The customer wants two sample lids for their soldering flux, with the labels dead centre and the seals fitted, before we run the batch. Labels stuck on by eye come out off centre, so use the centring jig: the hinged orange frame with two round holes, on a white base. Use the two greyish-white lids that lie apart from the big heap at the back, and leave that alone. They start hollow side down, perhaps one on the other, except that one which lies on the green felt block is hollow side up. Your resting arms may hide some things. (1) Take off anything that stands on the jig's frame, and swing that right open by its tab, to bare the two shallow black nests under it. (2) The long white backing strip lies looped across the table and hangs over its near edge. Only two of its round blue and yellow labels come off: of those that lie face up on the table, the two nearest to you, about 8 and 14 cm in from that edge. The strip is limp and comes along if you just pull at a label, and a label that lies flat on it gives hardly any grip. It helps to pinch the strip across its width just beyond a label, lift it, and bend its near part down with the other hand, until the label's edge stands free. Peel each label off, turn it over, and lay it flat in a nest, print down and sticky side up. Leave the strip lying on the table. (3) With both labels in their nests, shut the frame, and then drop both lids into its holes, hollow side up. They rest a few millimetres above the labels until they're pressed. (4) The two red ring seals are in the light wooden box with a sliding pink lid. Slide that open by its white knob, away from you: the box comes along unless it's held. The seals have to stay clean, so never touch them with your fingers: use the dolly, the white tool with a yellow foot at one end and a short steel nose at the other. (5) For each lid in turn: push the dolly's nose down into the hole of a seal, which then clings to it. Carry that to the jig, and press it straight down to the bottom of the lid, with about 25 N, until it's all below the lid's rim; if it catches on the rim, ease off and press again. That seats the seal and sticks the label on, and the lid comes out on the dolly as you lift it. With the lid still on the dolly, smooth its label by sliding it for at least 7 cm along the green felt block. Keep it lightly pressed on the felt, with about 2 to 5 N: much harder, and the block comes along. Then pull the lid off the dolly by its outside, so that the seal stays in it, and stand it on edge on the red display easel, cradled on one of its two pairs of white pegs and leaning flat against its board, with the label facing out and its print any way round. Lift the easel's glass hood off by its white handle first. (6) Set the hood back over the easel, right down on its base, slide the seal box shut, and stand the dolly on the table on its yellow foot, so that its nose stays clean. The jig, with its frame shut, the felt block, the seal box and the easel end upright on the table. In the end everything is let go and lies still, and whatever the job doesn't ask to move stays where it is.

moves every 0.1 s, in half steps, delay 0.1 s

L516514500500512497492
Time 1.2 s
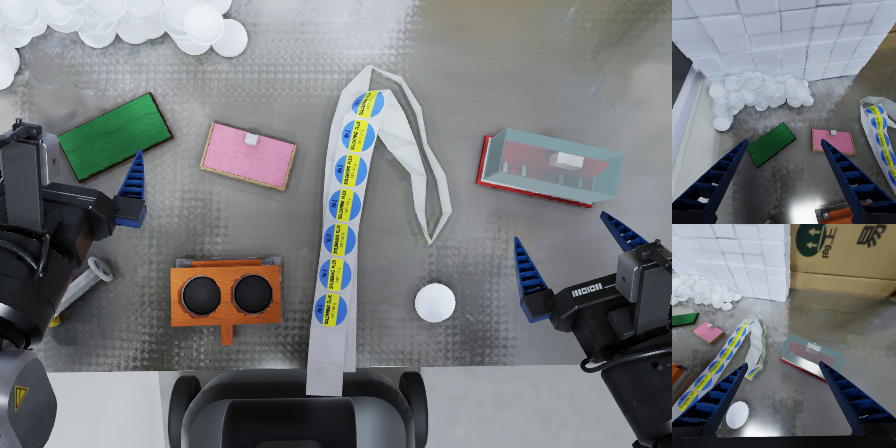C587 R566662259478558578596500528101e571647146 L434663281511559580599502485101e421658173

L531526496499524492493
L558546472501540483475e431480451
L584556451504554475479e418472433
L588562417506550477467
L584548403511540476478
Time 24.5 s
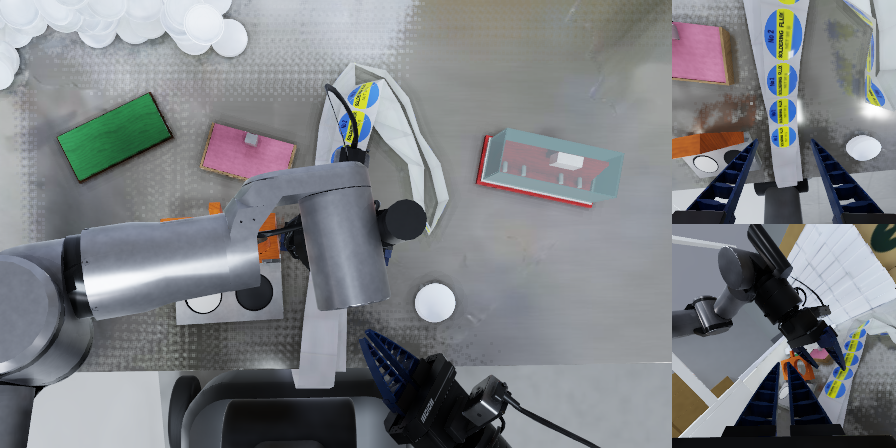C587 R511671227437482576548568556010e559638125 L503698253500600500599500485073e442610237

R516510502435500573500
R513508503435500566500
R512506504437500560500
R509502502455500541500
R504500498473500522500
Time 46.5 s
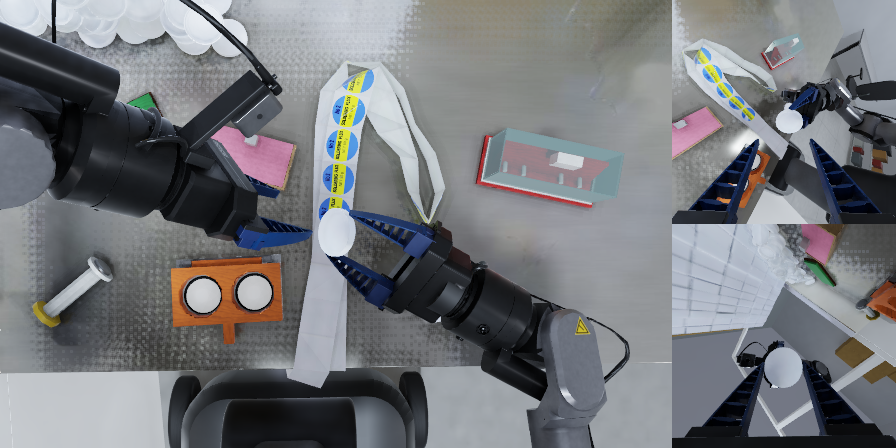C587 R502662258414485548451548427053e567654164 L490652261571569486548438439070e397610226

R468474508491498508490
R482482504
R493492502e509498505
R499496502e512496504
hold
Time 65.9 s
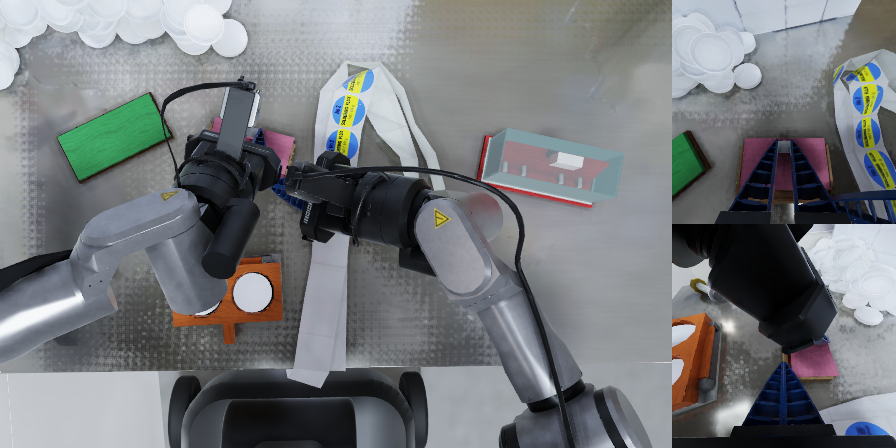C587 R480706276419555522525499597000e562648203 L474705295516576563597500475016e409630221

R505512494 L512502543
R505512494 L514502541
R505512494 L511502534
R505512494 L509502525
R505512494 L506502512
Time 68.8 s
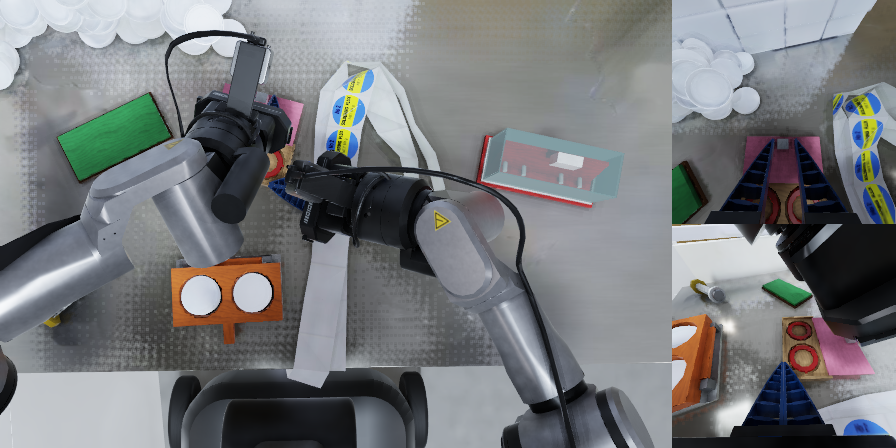C587 R481706276420556522526500597000e563648202 L478702307517576563597499475028e416627227

R560458514501482486505 L474480462500436442500
R596458524503478480500 L474486452500424439500
R622454539506490479509 L472494442497420442505
R628450542506500482507 L470496438494418442505
R628452537505508484510 L458500437490416444500
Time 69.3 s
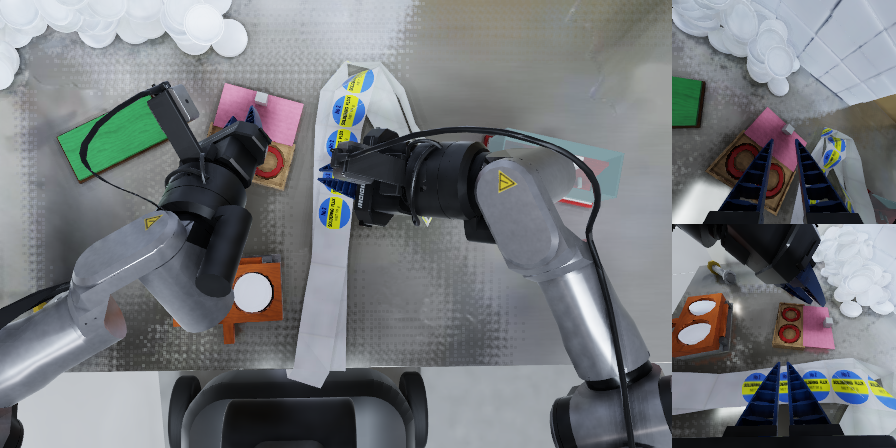C587 R502696279427567512513497599010e574638209 L471694297509567574576447538031e410642208

R627452536507512485507 L452504435488418445500
R630458528506514482511 L442512429483418444500
R635464522506516479508 L438520423479420443500
R638472512503512474511 L432524421477426436505
R639476505498510470508 L431524420474432429505
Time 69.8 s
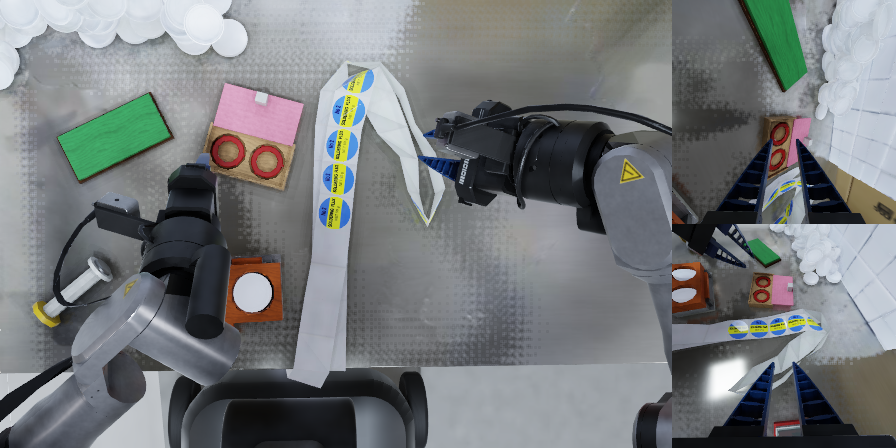C587 R532687286439576522522490597025e588629207 L459696281494575566505434575032e416654189

R638478496490504464507 L410510414480442431505
R636476492485498460500 L398494410491450434500
R620472487482494465500 L386490403498464460500
R603468482479492471500 L383490400502476484500
R567470486485494480500e503444528 L400494404500486503500e456432381
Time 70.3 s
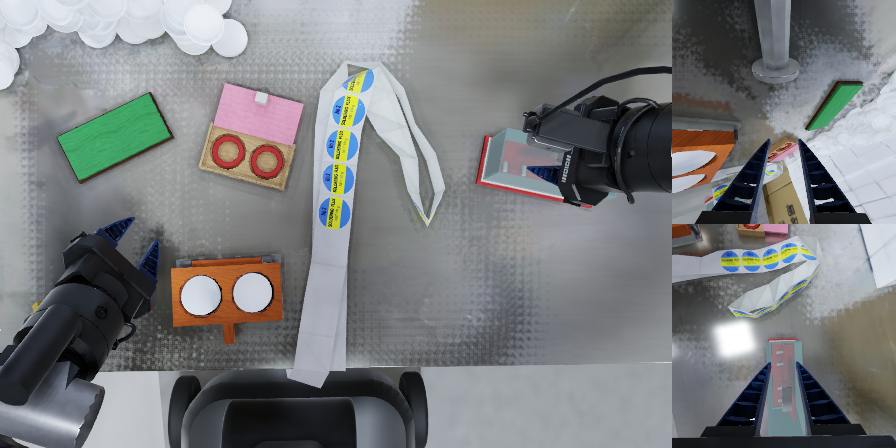C587 R570682283469594511520495598035e596614210 L436697257512581557436462567039e407651155

R539476492489496489500e505452519 L412500408497492513500e464430400
R518488496495498493500 L445500434497498513500
R504494501 L463502453497500510500
R497498500 L485498480
Re502488501 L492500494
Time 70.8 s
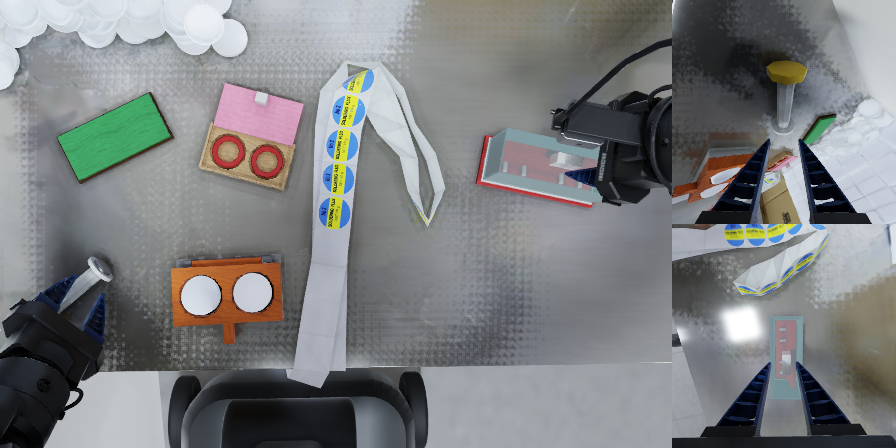C587 R577678281476597504518500598035e596607213 L421696240503582557436458564039e401639135

Re502488501
R499496502
R495496503
R495496503
R496496502
R496498502
R496498502
R496498502
R496498502
R496498502
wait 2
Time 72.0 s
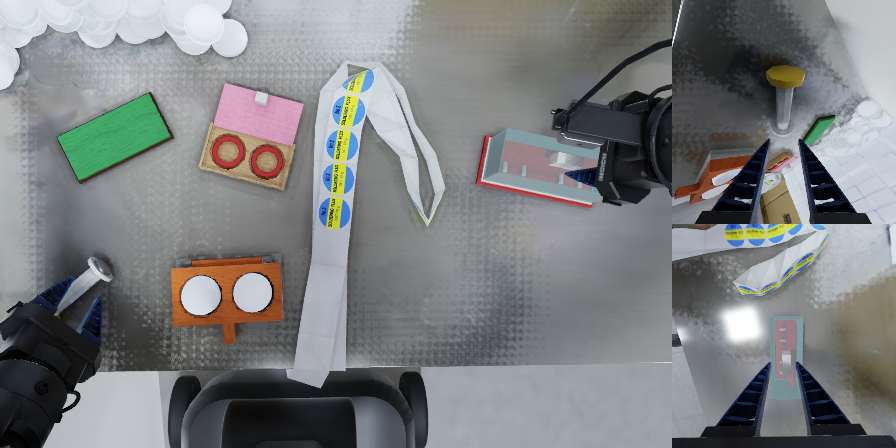C587 R577678281476597504518500598035e597606213 L420696240503582557436458564039e401638135

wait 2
R502512501 L495518503
R505526504500504500500 L491536505
R508540503500506500500 L493546509
R509548502497506500500e492504507 L496544518
R506540499497502500495e495498506 L501534518
R506526499500500497495 L504526518
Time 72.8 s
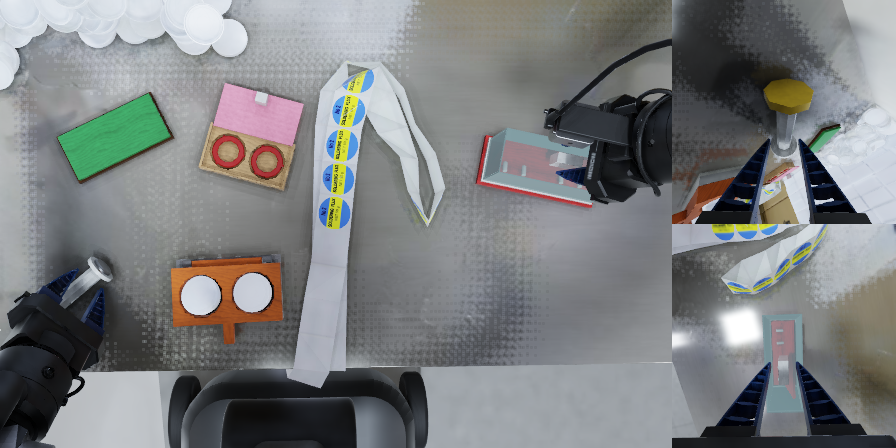C587 R578686282475597505521500598034e595607214 L418705242502582557436458564039e401640137

R502512501 L504516511
R500508497 L503506505
R502504497500500500469 L502502501500500500461
R502504497500500500469 L503502500500500500461
R501502498500500500483 L503502500500500500476
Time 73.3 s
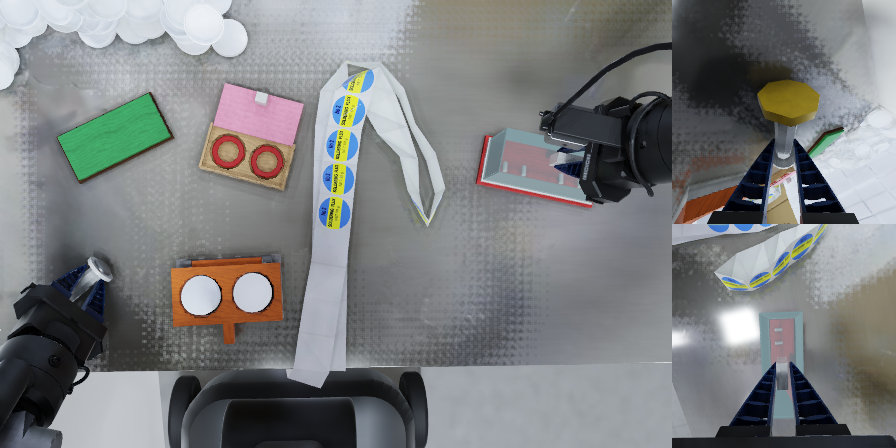C587 R578688283476597505521500598015e595607215 L418708244502582557436458564023e402642139

R501500498500500500486 L503502500500500500479
R501500498500500500486 L503502500498500499479
R501502498500500500486 L503500500498500499479
L501500498
Re502492501
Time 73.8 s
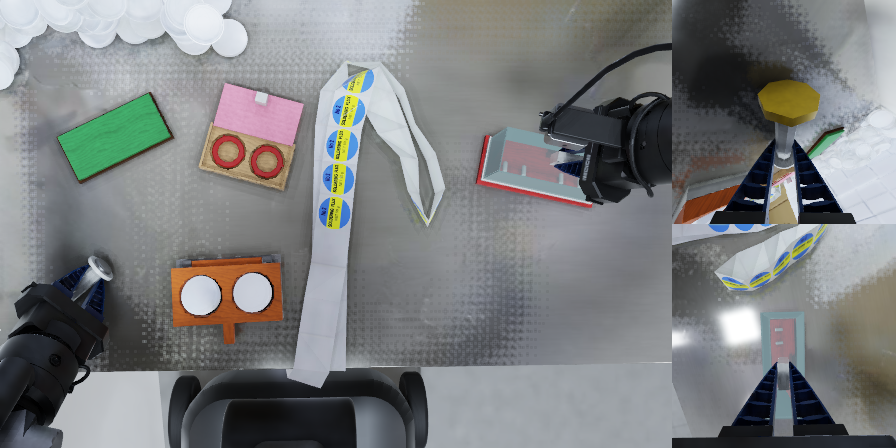C587 R578689283476597505521500598014e595607215 L418708245503583556436458564022e402642139

Re502492501
hold
hold
hold
R501478498 L503480500503500500490
R501458498 L503458500
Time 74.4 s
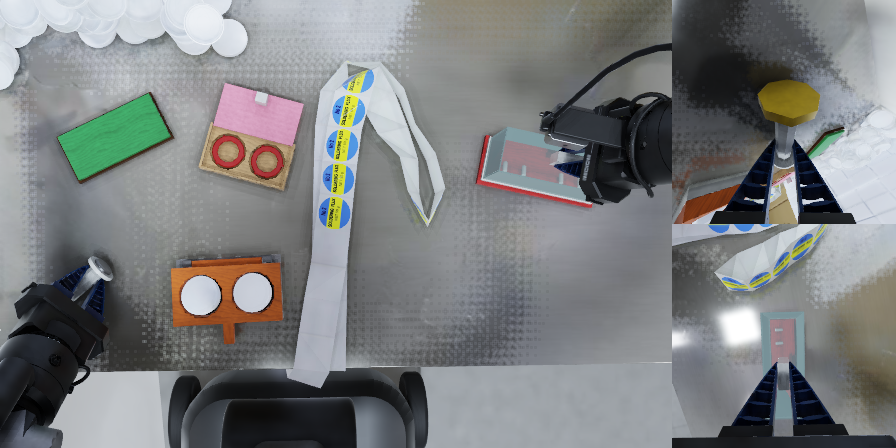C587 R578688282476597505521500598014e595606215 L418707244503583556436458564022e402642139

R502424504 L513452515516508505490
R499404507 L521456529530516511490
R498420496 L547468537547534524490
R498446480e526452477 L565474543563548537490
R500476432e545446439 L582480534557556550490
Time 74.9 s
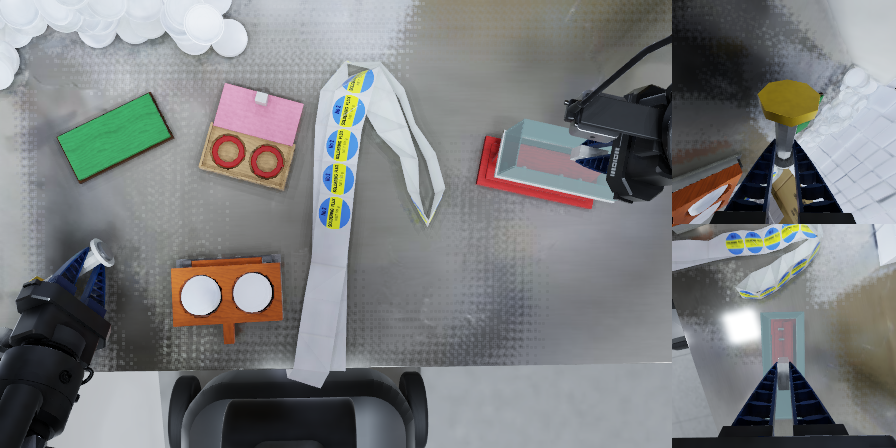C587 R578672281475597505521500598014e599597211 L424695252505563577456432558022e404641135

R505490397 L585478531550558562490
R503502370 L594482538540558572490
R501502369 L593496540530552582490
R503508383 L599498542523546587490
R506518395 L599502542520540592490e501540577
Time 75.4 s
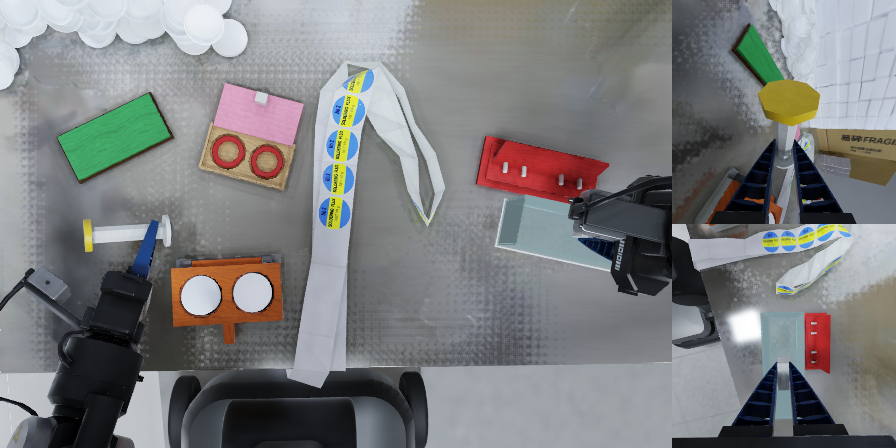C587 R577670255475597506521499598014e610582192 L446692261517539590537413531022e409646140

R505550432 L602494545518536593490e503540594
R504578462 L603488547519536596490
R498578486 L606490553516536586490
R498568493 L604496556513536581490
R499548502 L577498545508528557490
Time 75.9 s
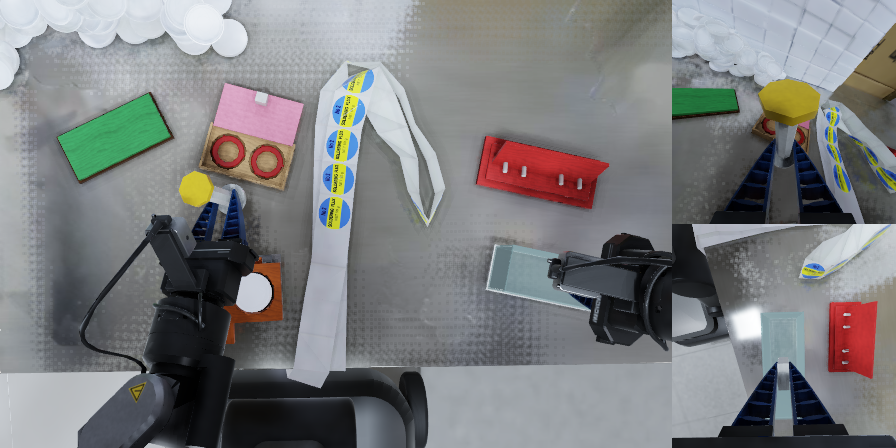C587 R578685243476597505520499598014e611579187 L469693273512539591596472499022e412655162

R498532499 L554500532506520535490
R500514503 L523504516502510517490
R502506501 L512500504
R500502503500502500522
R500502503500502500522
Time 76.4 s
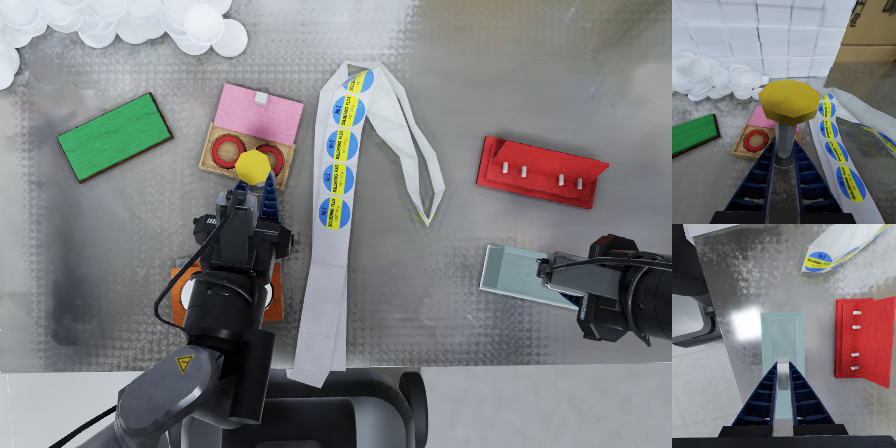C587 R577691243476597505520500598014e611584188 L478693278514540591599495487022e416657175

R502500501500500500518
hold
hold
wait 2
R499480502
R496460502
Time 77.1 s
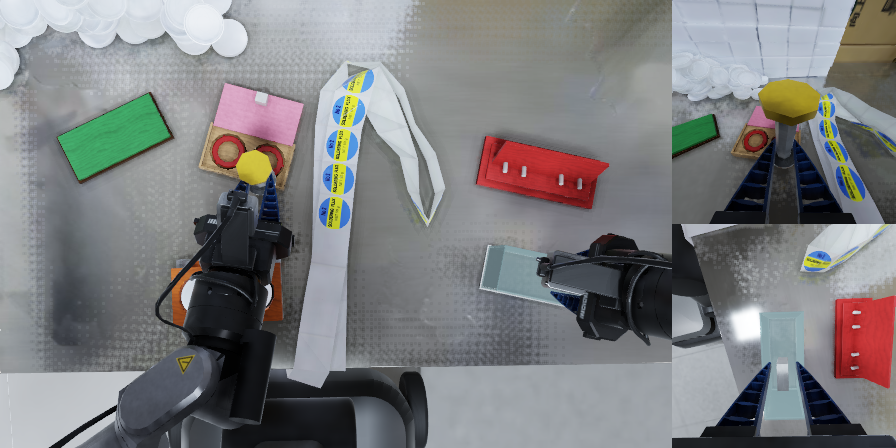C587 R577690243476597505521500598035e611584188 L478693278514540591599495487022e416657175

R468450515502500514500 Le491496511
R439448526505502527500 Le490496513
R410456546509502540511
R388462562510502551511
R380472569510502556514e498594519
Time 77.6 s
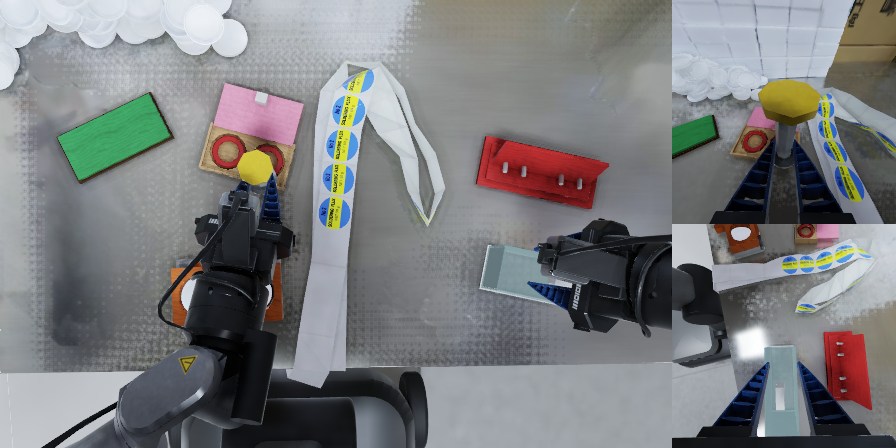C587 R562679249454588508521502598042e610585188 L479693278515539591599495486022e415656177

R382476570511500557508e488618521
R379480570515502562512
R380484571515502562508
R380486571516506564512
R378482575518512565508
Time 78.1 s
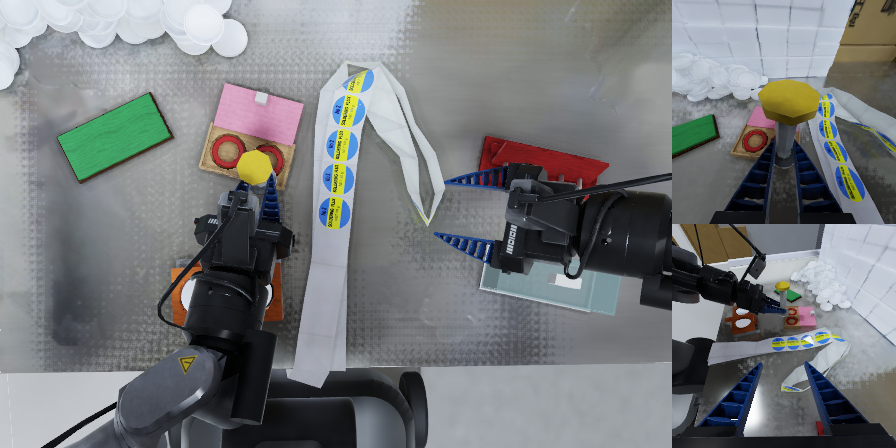C587 R531673267415550518521500598061e604612194 L478693278514540591599495487022e415656177

R391482564515516555500
R403484556511516547500
R434488539508514532500e431572504
R457492525504510521500e450548499 Le493498509
R485492513501504511500 Le493498509
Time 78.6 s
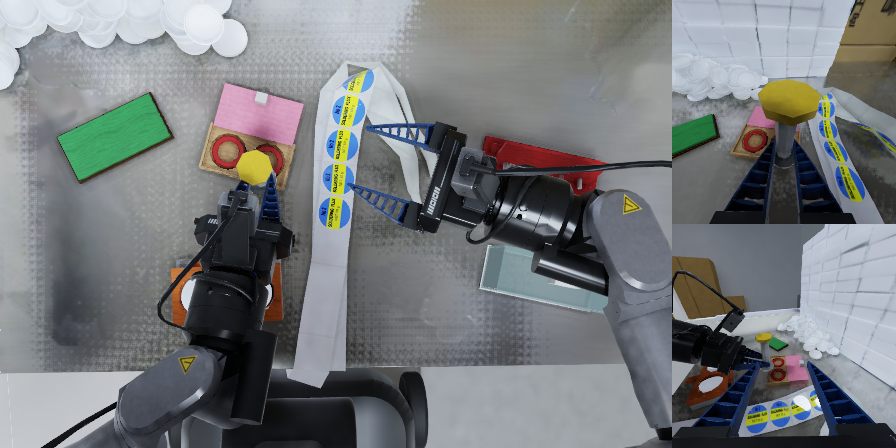C587 R508669281406511532532499595067e587637197 L478693278514540591599495487022e415656177

R495498503
R499496504
R498496503
R499496502
R497496500
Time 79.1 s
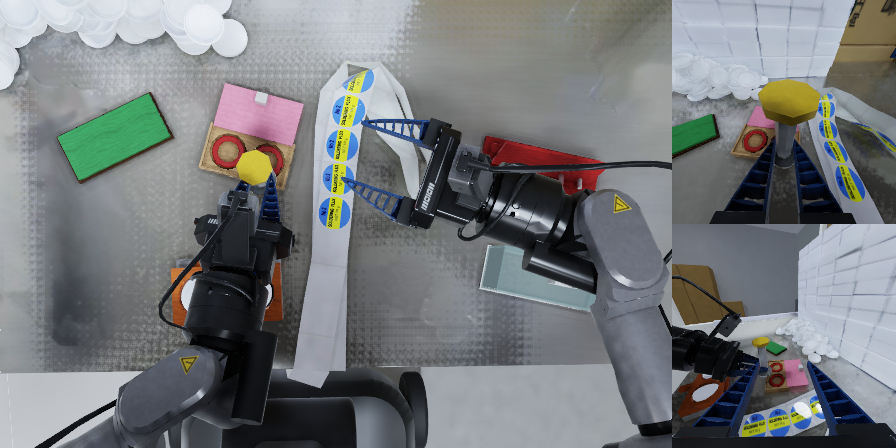C587 R507669282406508533533500594067e584639198 L478693278514540591599495487022e414656178

R499496502
R499496502
R499496502
R499496502
R497496500
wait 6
L487504513
L474508523
L451514543
L441518553503500500490
L445520548
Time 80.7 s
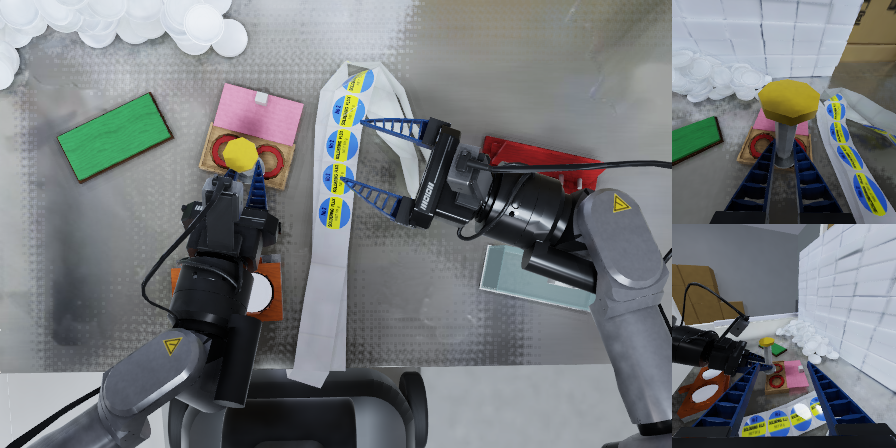C587 R507669282406508533533500594067e584639198 L472696284515540591599494486022e411655180

L459524536
L480524520
L490524510
L500514503
L499506502
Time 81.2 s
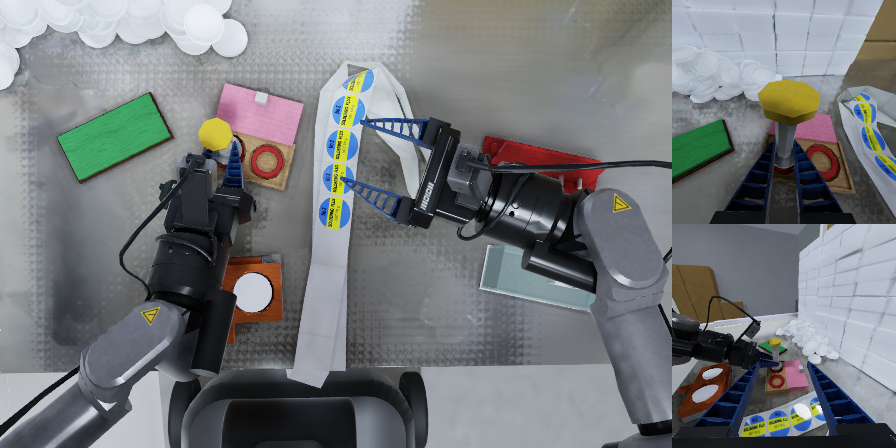C587 R507669282406508533533500594067e584639198 L465702290515539591599495486022e409653183

L500506500
L500512500
L495518496498498499490
L492518494
L492520491496498502490
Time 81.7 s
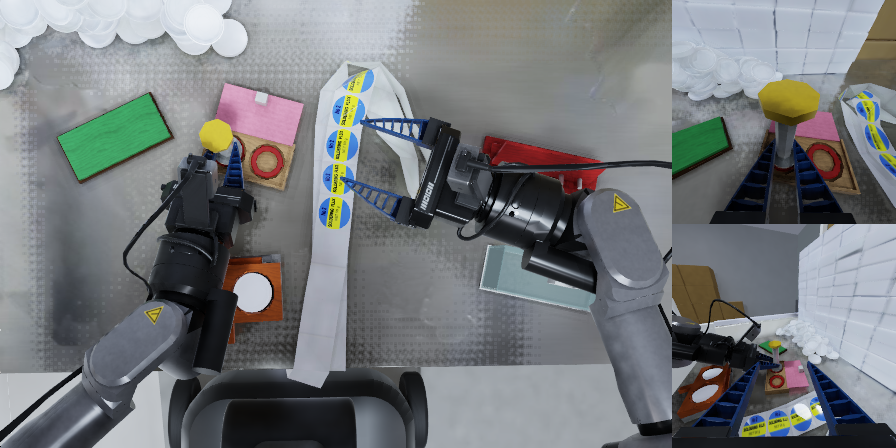C587 R507669282406508533533500594067e584639198 L465703290515538591599494486022e410654182

L490522490493498502490
L490522490494498501490
L492520491
L492520491
L492520491
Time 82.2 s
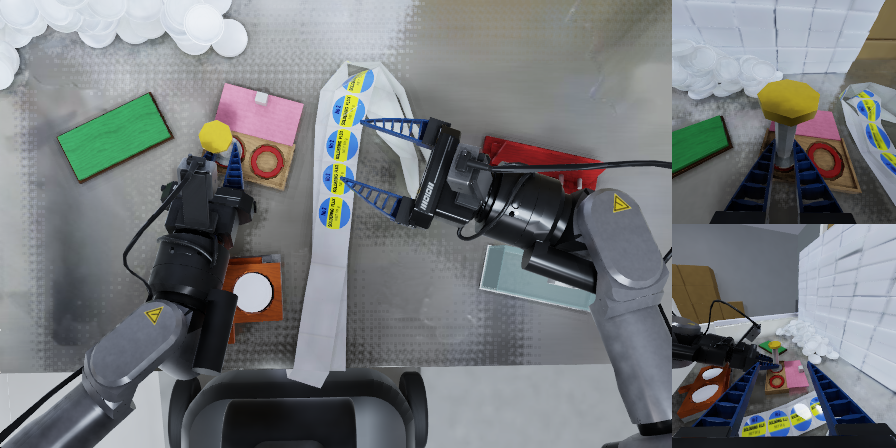C587 R507669282406508533533500594067e584639198 L465704290515539591599494487022e410654182

L492520491
L492520491
L492520491
L492520491
L492520491
L492520491
L492520491
L492520491
L492520491
L492520491
L492520491
L494512495
L497504498500500500490
L498488499500492500490
L499472502500482500490
L505454491495472486490
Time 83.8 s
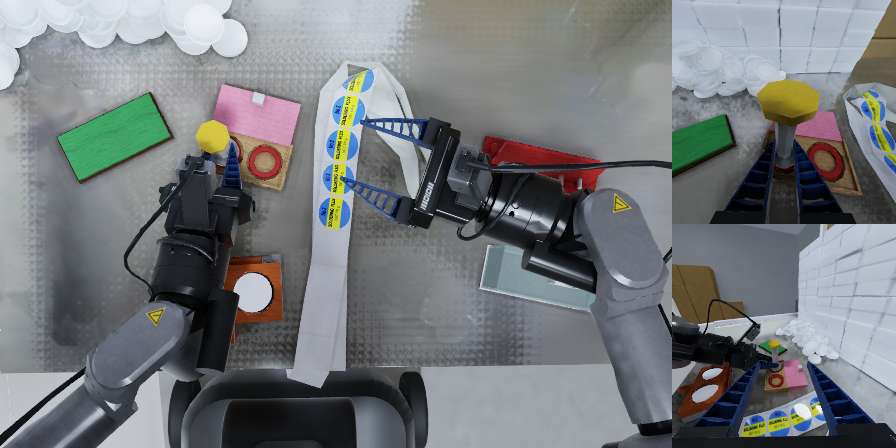C587 R507669282406508533533500594067e584639198 L464703290510539591599495491022e411655181

L503448480490462474490
L497460442477460449490
L496470411468460427490
L486482388474484426490
L488482379487506429490e390448384
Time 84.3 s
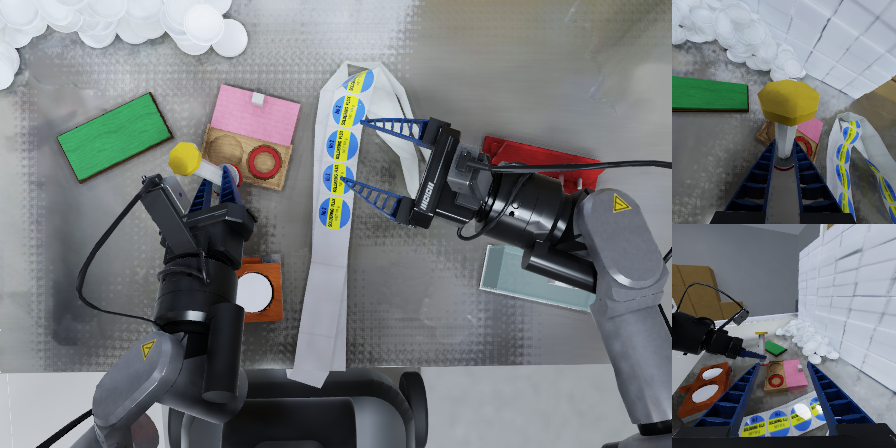C587 R507669282406508533533500594067e584639198 L465693276503554584587457524022e415655171

L470490385506534469490
L473486402526558505490
L475502412534564534490
L479512417540564549490
L485520425539552554490
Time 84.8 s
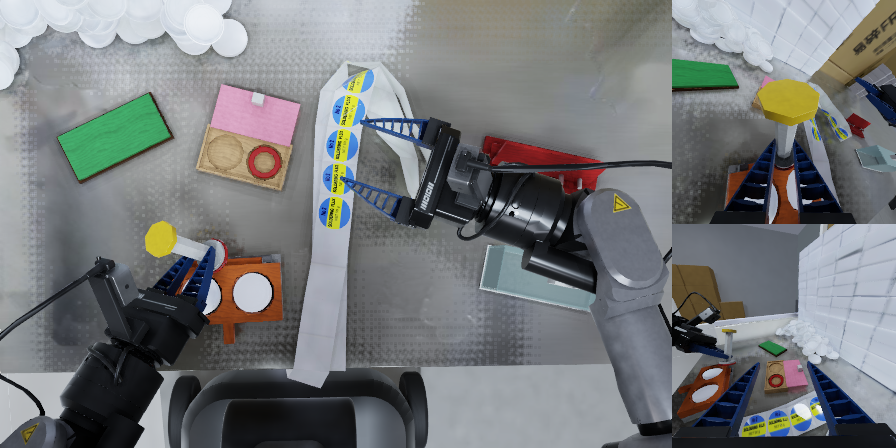C587 R507669282406508533533500594067e584639198 L461689253539543581584447487022e389638150

L485524432537540557490
L490516454526522541490e522488446
L487510475516508525490
L493504489507502511490
L497502498
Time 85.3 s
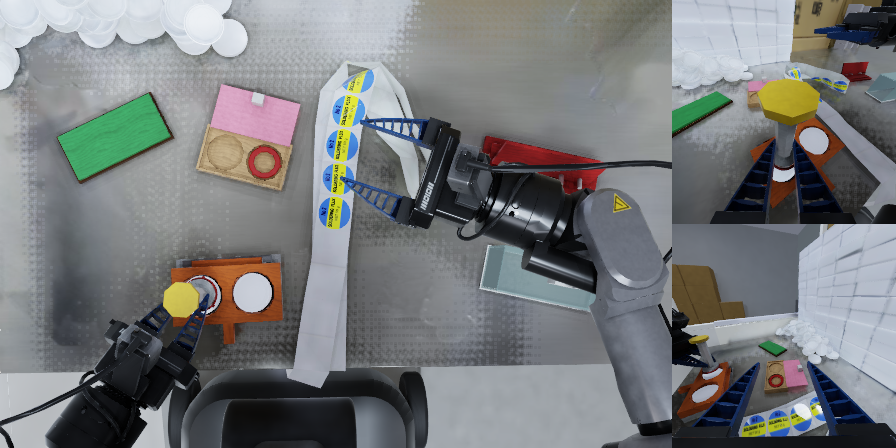C587 R507669282406508533533500594067e584639198 L458693239548539579587493450022e391632137

hold
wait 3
L498508499
L497518498499500502490
L497514498
L500504500
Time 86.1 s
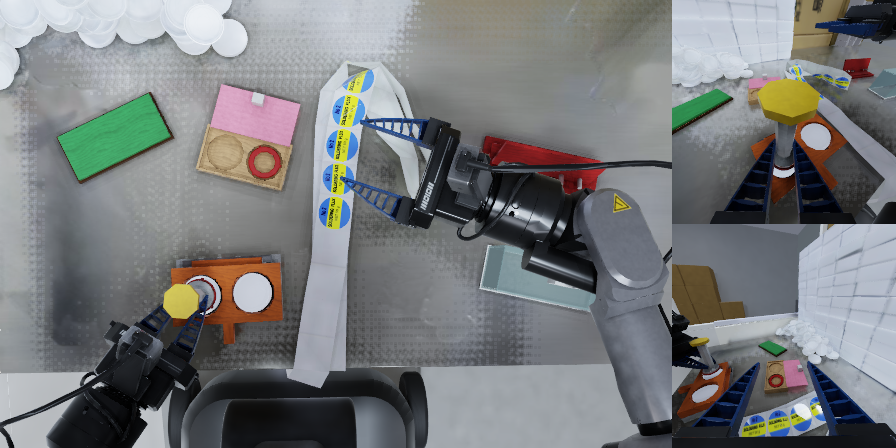C587 R507669282406508533533500594067e584639198 L458695238548539579587494451022e392632136

L502506501
L502512501
L500516500
L500518500
L498520499
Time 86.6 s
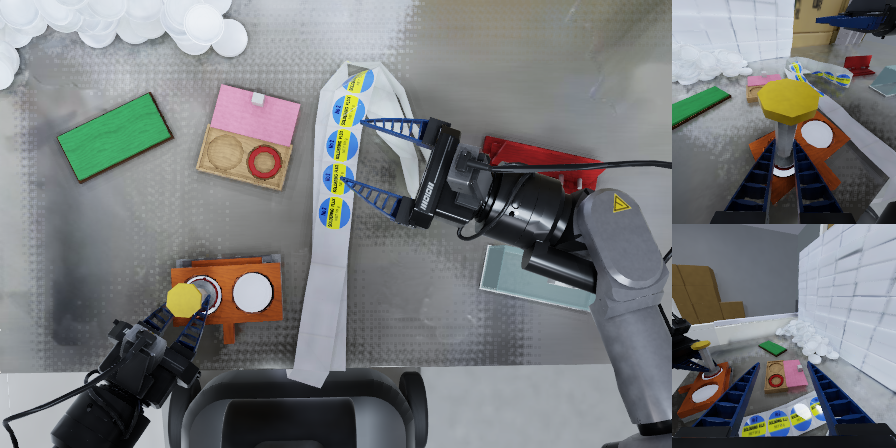C587 R507669282406508533533500594067e584639198 L458698238548539578587494450022e395634136

L498520499
L497520498
L494522495498498503490
L489528489495498503490
L485532486493498505490
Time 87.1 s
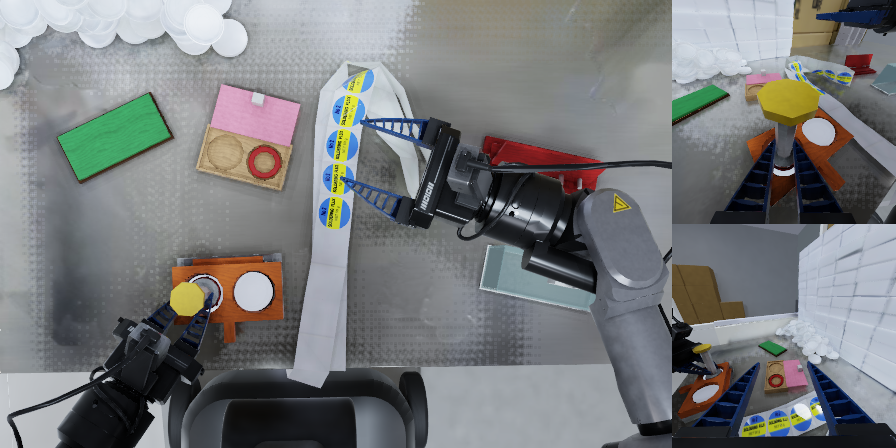C587 R507669282406508533533500594067e584639198 L458700239548538579586494450022e399636134

L482536484492498504490
L484532485493498505490
L484532485493496505490
L484532485493496505490
L484530485493498505490
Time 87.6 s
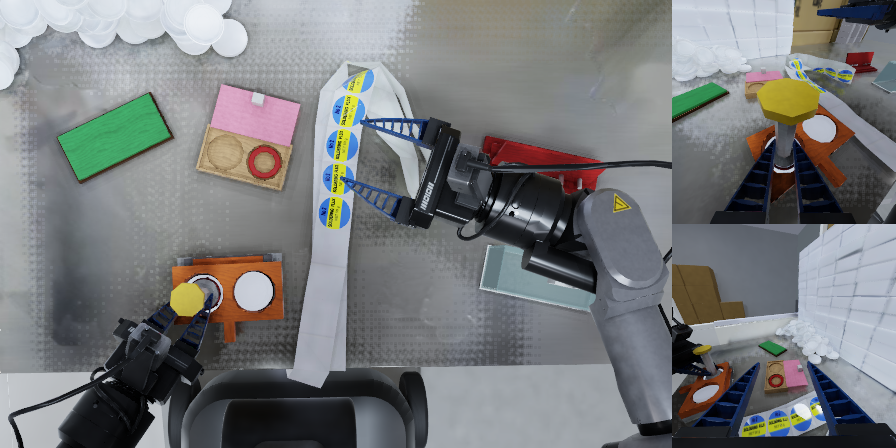C587 R507669282406508533533500594067e584639198 L458701238548539579587494450022e399637134

L484530485493498505490
L484530485493498505490
L484530485492498504490
L484530485492498504490
L484530485493498505490
L484530485493496505490
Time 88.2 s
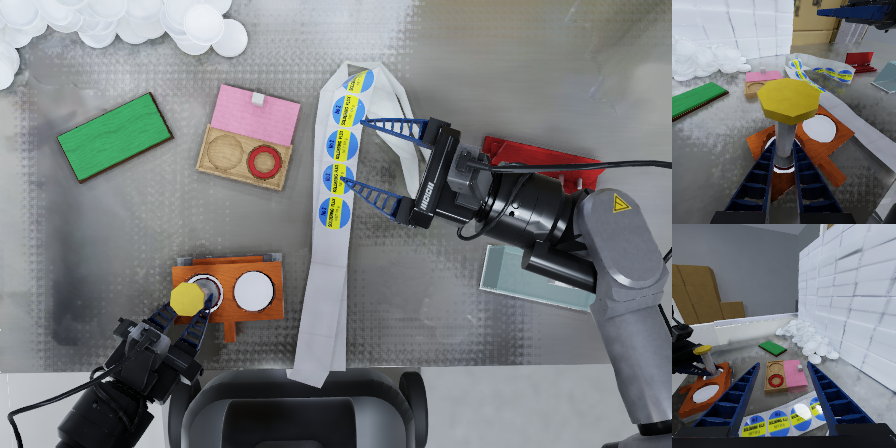C587 R507669282406508533533500594067e584639198 L458701238548539578586494450022e399637134

L484530485493496505490
L484530485493498505490
L484530485493498505490
L484530485493498505490
L484530485493498505490
L484530485493498505490
L485526486495498503490
L489520489495498503490
L491514493
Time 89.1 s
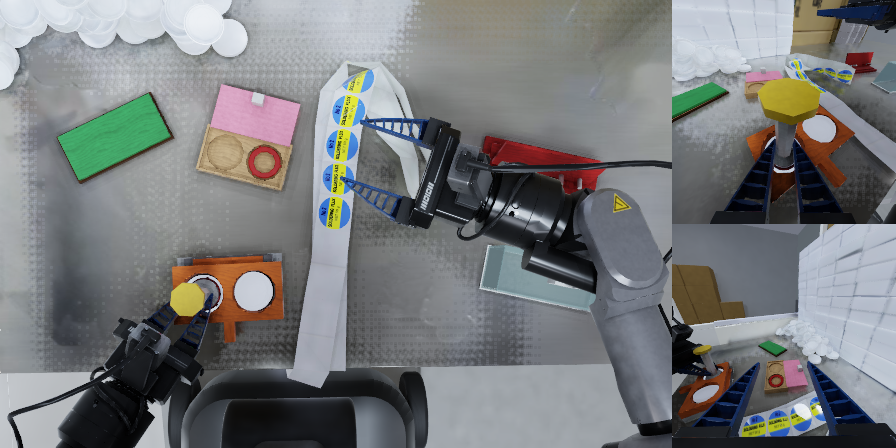C587 R507669282406508533533500594067e584639198 L458701238548539579586494450022e399637134

L494506495498498503490
L497502498500500500490e504500495
L500498500
hold
hold
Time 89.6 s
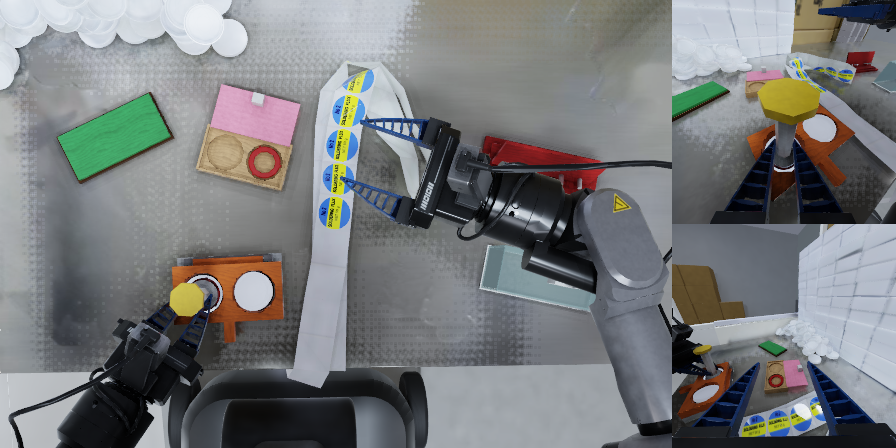C587 R507669282406508533533500594067e584639198 L458701238548540578587494451022e397636135

L500486500
L500472500
L500454500
L503444500
L490446520494484478490
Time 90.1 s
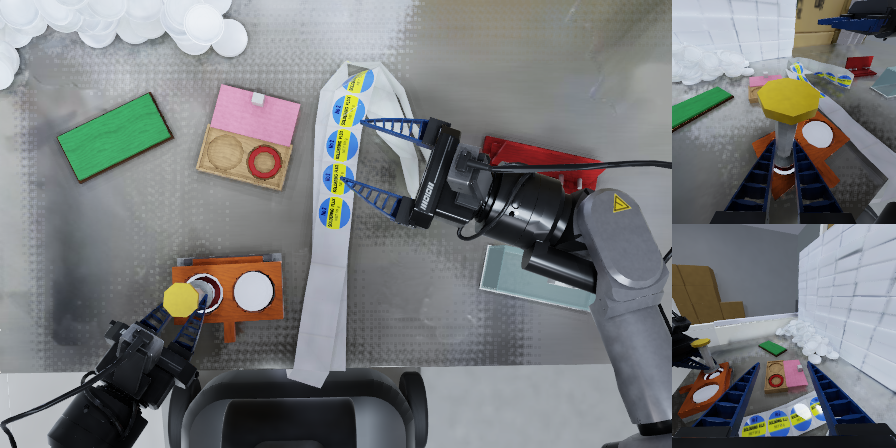C587 R507669282406508533533500594067e584639198 L457694238547540579587494451022e392633137

L476452540486466456490
L442460571489450456490
L420462595495442461490
L408482608506444492490
L405500608511450524490
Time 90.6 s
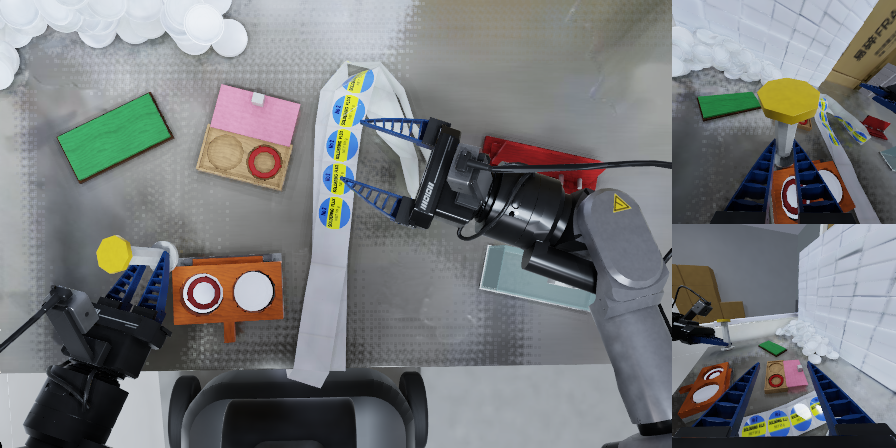C587 R507669282406508533533500594067e584639198 L444684254526534591592464487022e395636139

L409508609508456545490e530568585
L413512607504460554490e529564609
L423522608496468538490
L429536604488470516490
L441538578490478500490
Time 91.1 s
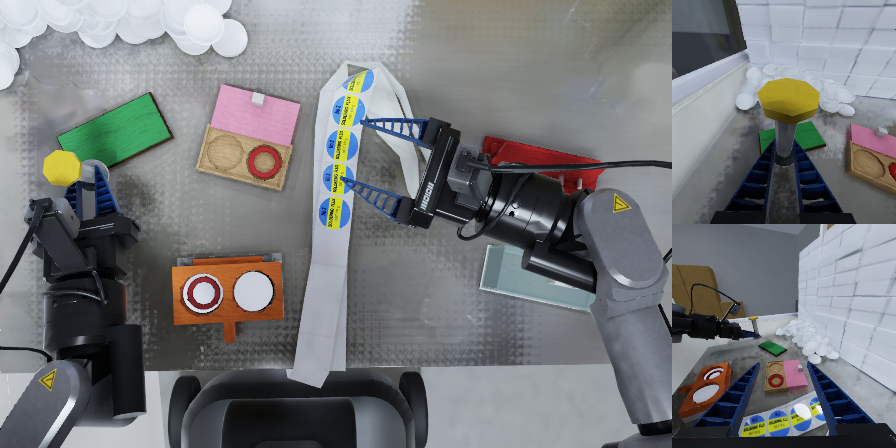C587 R507669282406508533533500594067e584639198 L421690281480534592597498523021e404651158

L462538552494486488490
L480542522496494489490
L491534511
L499520502
L499506502
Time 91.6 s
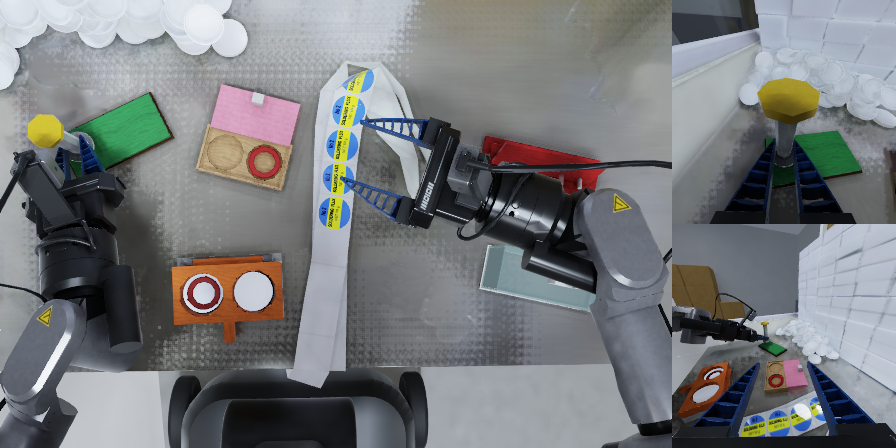C587 R507669282406508533533500594067e584639198 L413700290474540588595494531021e407654170

hold
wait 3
L512488497500492500490
L524476496500486500490
L550460468500490487490
L562456437496492476490
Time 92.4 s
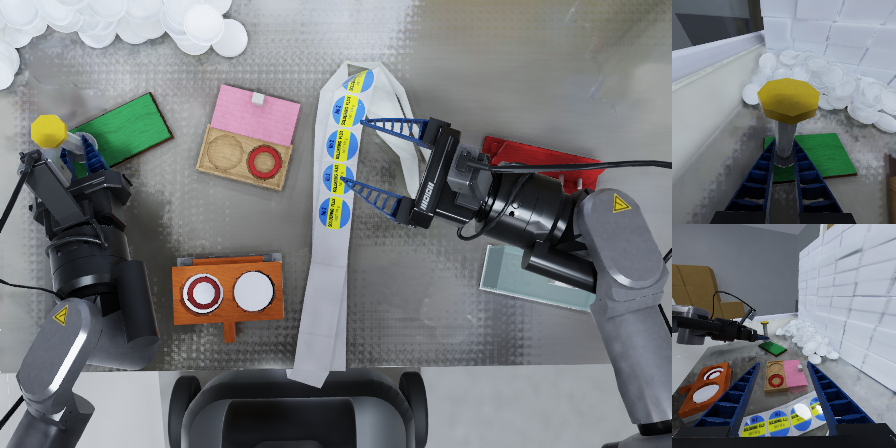C587 R507669282406508533533500594067e584639198 L416696289469540586593493537021e409654169

L574472408491514475490
L585484399489536479490
L581502391489558491490
L588504394494572498490
L583510387503574505490
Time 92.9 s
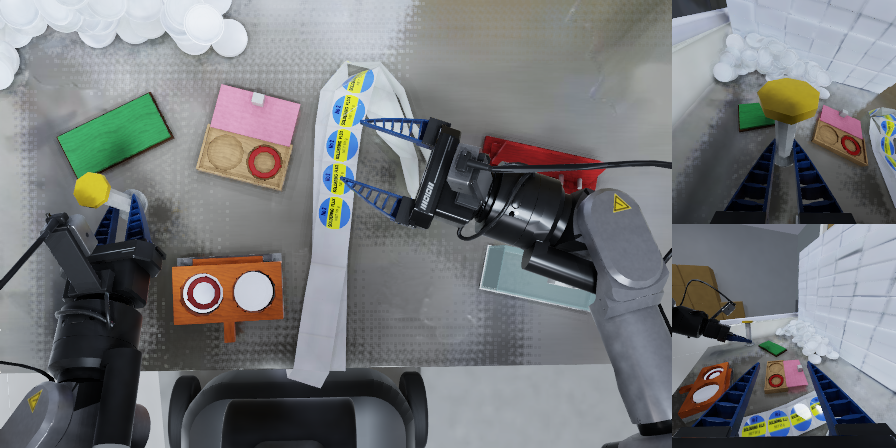C587 R507669282406508533533500594067e584639198 L435690269495548587596479517021e401648154

L585504389512576507490
L570514395513562510490e470444454
L556518409516548512490
L538518438513528510490
L520514462508514509490
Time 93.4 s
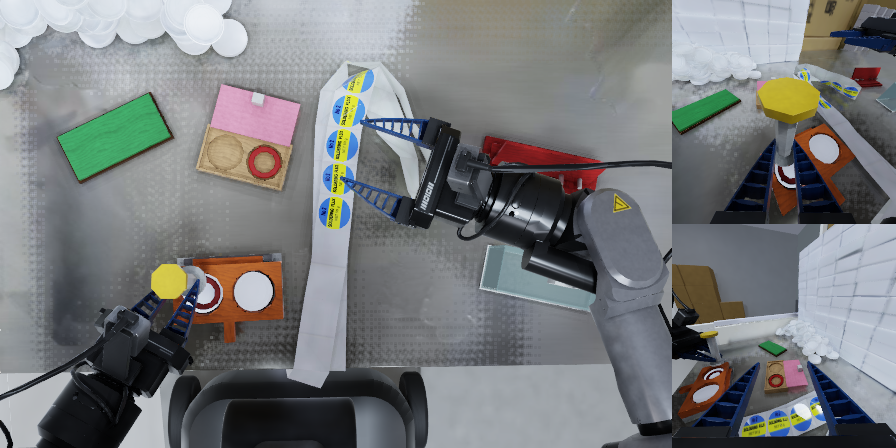C587 R507669282406508533533500594067e584639198 L456692242545541579589490455021e388632141

L508506483505506504490
L502504494
hold
hold
hold
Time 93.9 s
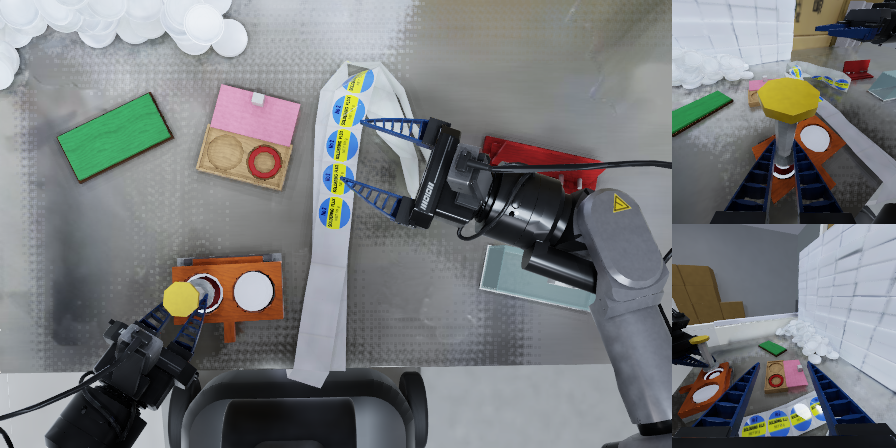C587 R507669282406508533533500594067e584639198 L458693239548539579587494451021e393632136

L498506499499490502490
L498510499499478502490
L502514497498470499490
L500518497498466499490
L498524496498478499490
L497524498498492499490
